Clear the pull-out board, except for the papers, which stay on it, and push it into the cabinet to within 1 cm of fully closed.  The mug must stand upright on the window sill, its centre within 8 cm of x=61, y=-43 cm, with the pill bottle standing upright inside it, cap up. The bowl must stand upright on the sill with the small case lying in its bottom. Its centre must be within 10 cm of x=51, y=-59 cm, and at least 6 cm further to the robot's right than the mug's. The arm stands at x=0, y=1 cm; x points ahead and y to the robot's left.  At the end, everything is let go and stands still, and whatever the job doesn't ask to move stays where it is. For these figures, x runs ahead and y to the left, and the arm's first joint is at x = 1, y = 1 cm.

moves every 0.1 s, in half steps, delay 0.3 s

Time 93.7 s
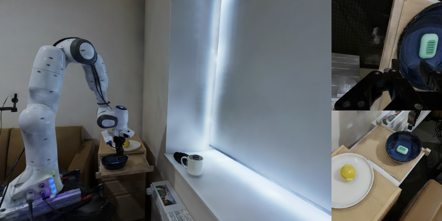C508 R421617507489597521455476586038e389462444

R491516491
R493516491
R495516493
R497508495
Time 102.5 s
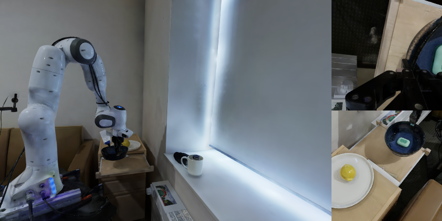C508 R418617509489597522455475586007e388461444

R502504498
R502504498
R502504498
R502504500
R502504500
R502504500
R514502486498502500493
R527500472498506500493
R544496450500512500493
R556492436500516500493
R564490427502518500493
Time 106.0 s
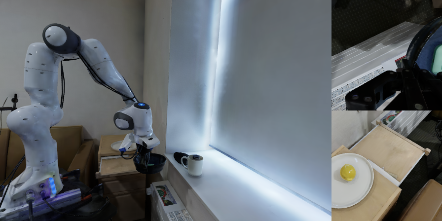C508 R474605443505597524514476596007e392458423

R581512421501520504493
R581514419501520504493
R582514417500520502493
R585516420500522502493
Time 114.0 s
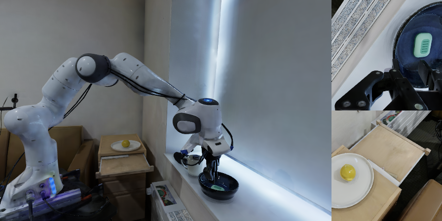C508 R545595411518596522556472578037e427484417

R378512554496516516500
R381514550496518514500
R381518548496518514500
R384518547498518514500
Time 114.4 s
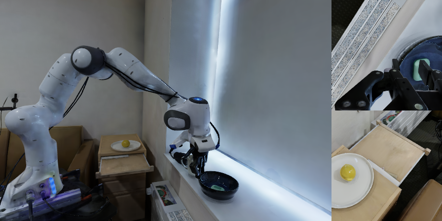C508 R532597421512597523561475575037e421478420

R387522547498518512495
R389524550498518512495
R391526550498518512500
R393528552500518512500
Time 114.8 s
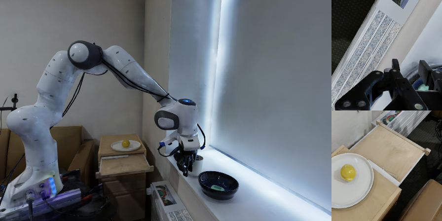C508 R520600430508597523566477572035e416473423

R396530555500518510500
R399532553500518510500
R401534553500518510494
R401536553500518512494
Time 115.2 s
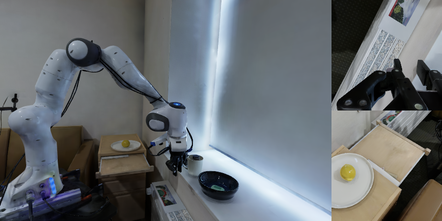C508 R509605438506597523571480567031e412470426

R403534552500516512495
R403534550498516512500
R405534550498516510500
R405534550498518510500
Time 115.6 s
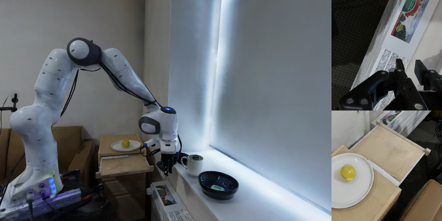C508 R498611447503597525576482563025e411469429

R405534552500518510493
R405536550500518510493
R408536548498516510495
R410538547498516512500
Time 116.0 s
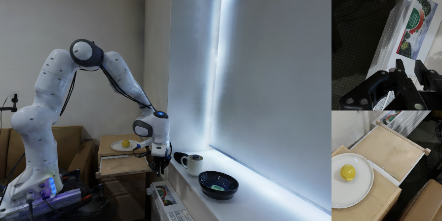C508 R488618456501597526580484558023e410469432

R411540549498516512500
R414544547498516512500
R414548547496516512494
R414550547496516512494
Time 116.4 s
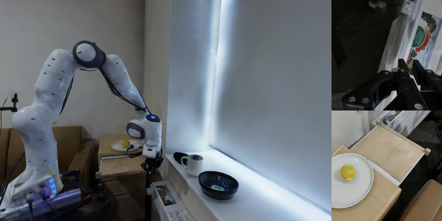C508 R477622465498596528584486553018e409470435

R416550548496516510495
R416550546498516510500
R416548546498516510500
R418548544498514510500
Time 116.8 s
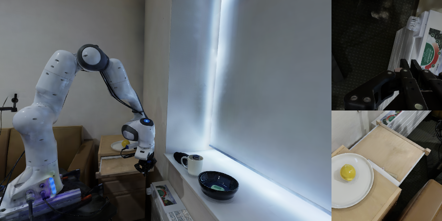C508 R466629475496596529587489547012e410471438

R419548542498512510494
R421550542498510510494
R423550543498510510495
R427550541498510510500
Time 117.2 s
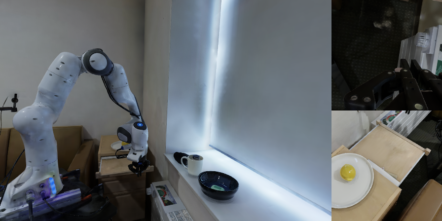C508 R456635484495595531591492540010e413475442

R437546539499508508500
R448542533499506506500
R458538526499506506490
R467534519499506504496
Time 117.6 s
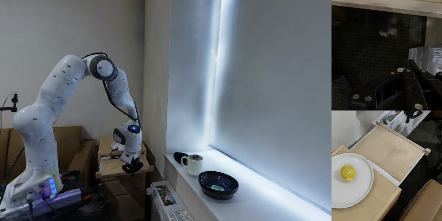C508 R445640492492594532594496535005e416479445

R479524507
R483522503
R486518502497502504500
R486518502
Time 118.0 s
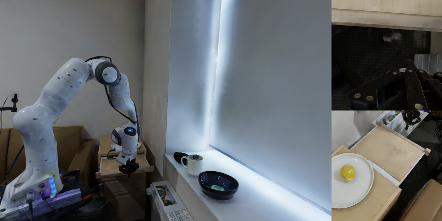C508 R439644497491594532595498532000e419483447

R483516503
R479516503497502504500
R479516503
R480516501498504502500
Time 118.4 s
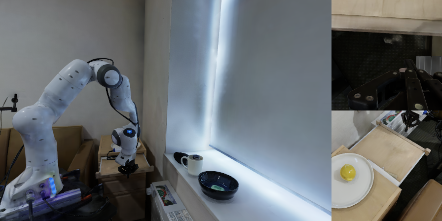C508 R438646498490594533595499532000e420485448

R486514498
R491512495
R495510491
R496508489
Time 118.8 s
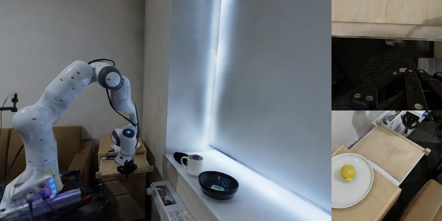C508 R435647500490594533596500530000e421486449

R496508489
R495506491
R495506493
R495504493
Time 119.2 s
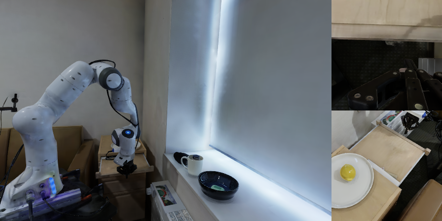C508 R435647500490594533596500529000e421487449

R495504493
R497504493
R497504493
R497504493
R495504493
R495504493
R495504493
R497504493
R497502493
R497502493
R493502509
R488502523
R484502536
R481504544
R478506553
R474506561
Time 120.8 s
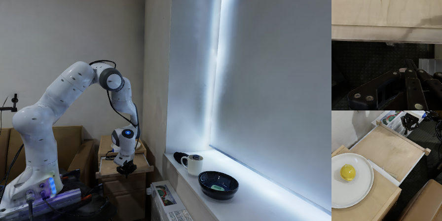C508 R435647502490594533595499530000e422488450

R470506574
R466506592
R461506605
R458506613
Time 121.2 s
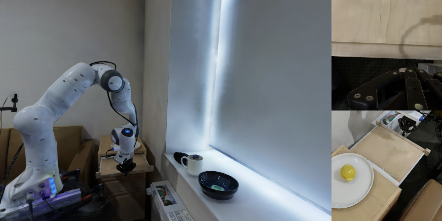C508 R433647509491594533595499530000e420489454

R458506613
R459506611
R461506609
R461506609
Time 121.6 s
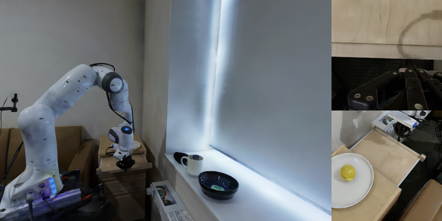C508 R428647522491594532595499530000e416490462

R461508609
R461508609
R461508611501500506500
R461506609501500506500
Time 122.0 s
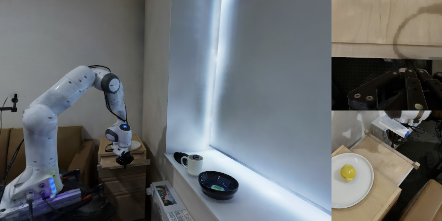C508 R424648536492594532595498530000e408492471

R461506607499500506500
R464506600
R469506582
R473506571
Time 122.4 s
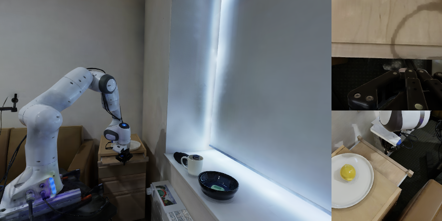C508 R419648550492594533596498530000e399494479

R477506557
R480506550
R484506536
R485504532
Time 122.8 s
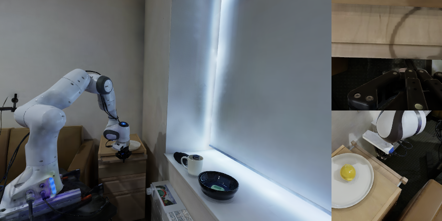C508 R416648560492594533596498529000e393497484

R485504530
R483502530
R481502531
R482502528
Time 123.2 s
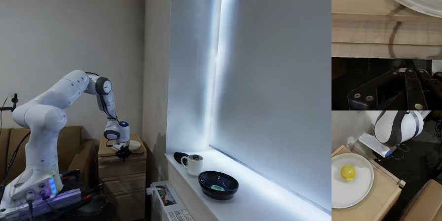C508 R416649564492594533596498529000e390498486

R482500528
R482500526
R484500522
R485500518
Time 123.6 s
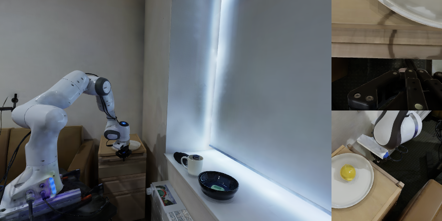C508 R415649567492594533596498529000e389499487

R486500514
R488500512
R488500510
R488500510
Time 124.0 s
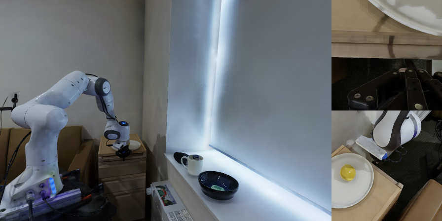C508 R414649568492594533596498529000e388500488

R489500508
R489500506
R489500506
R489500506
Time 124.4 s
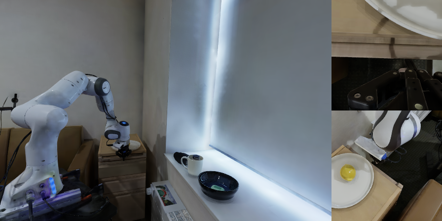C508 R414649568491594533595499530000e388500488

R489500506
R489500506
R489500506
R489500506
R489500504
R491500503
R496500499
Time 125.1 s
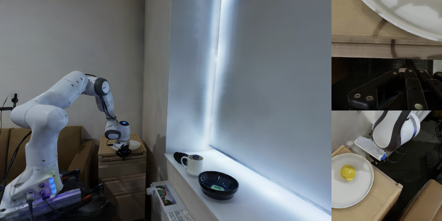C508 R414649569491594532596499530000e387500488

hold
hold
hold
hold
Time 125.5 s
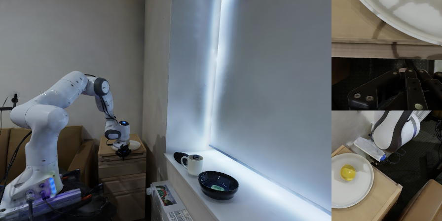C508 R413649569490594532596500529000e387500488

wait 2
R502488486
R506476473
R515448440502500500514
R527422405502500500512
R534414386502498500540
R538418382500498498540
R531430391500498498540
R519446404500498498540
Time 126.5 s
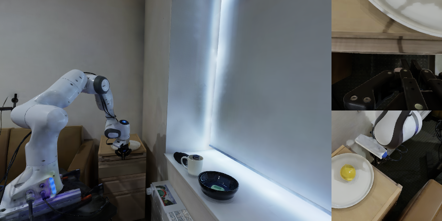C508 R415644564489594532596501529013e388495485

R508460420500498500533
R507468430500498500540
R507472438500498498540
R509474445500498498533
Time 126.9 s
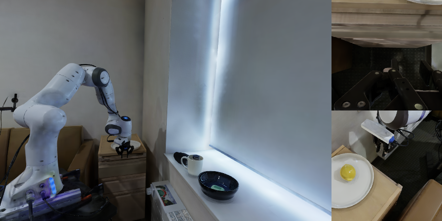C508 R419636554490594532596501529047e391486478

R510474449500498498525
R510474451502498498516
R511474453502498498507
R511476453
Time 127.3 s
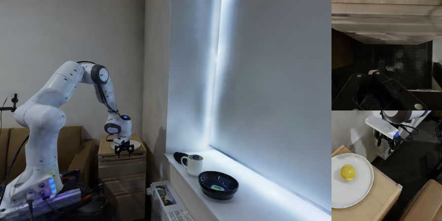C508 R420635550490594531596501529082e391483475

R511478457
R508482463
R505484466
R505486470
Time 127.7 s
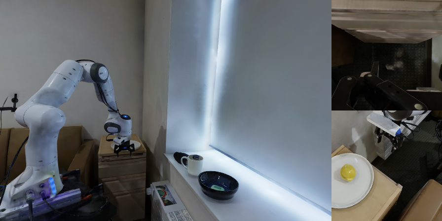C508 R420633547490594532596501529089e391482474

R505486470
R507486471
R507486471
R507486471
R507486471
R508486473
R507488481
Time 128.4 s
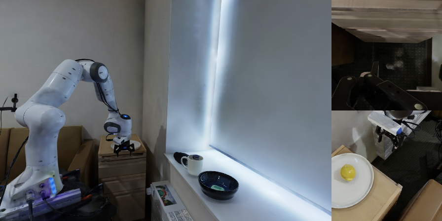C508 R420633546489594532596501529089e391481473

R504494490
hold
R497504504
R499506504
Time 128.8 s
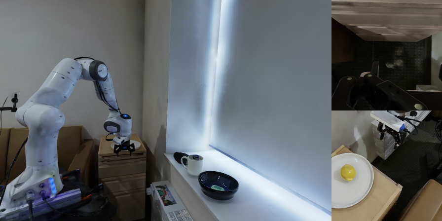C508 R421631543490594532596500529089e392479471

R501506504
R501506504
R501506504
R501506504
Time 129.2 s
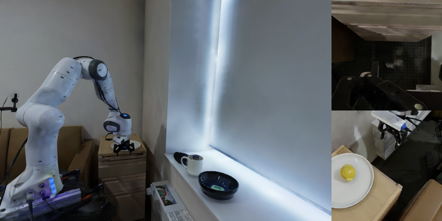C508 R421631543489594532595501530089e391478470

R501506504
R501506504
R503506505
R503506505
R504506503
R504506503
R504506503
R504506503
R504506503
R504506503
R503506505
R503506505
R503504505
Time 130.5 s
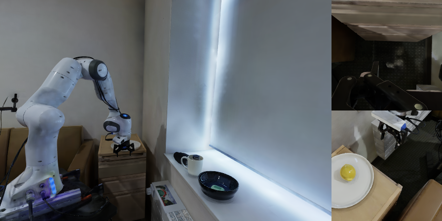C508 R421631543489594532595501530089e391478470

done
